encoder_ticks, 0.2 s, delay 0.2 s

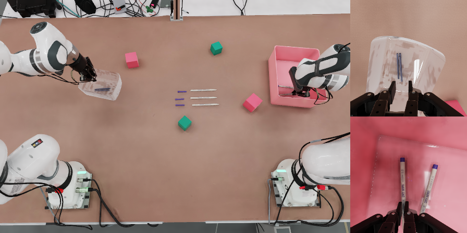R joints -10 13 -3 -148 3 159 -110, 427 -625 23, -1 1 -100, 100 9 -1, 9. L joints 47 10 -53 -140 -7 147 -90, 486 442 110, 0 -20 -98, 100 2 0, 27. Camera -93 21 1040, 36 0 -93, -1 -100 -1
1936,2197,2011,367,2078,3860,799,9,2579,2165,1446,458,1967,3716,1020,27

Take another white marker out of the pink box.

1938,2175,2009,365,2074,3840,802,0,2579,2165,1446,458,1967,3716,1020,26
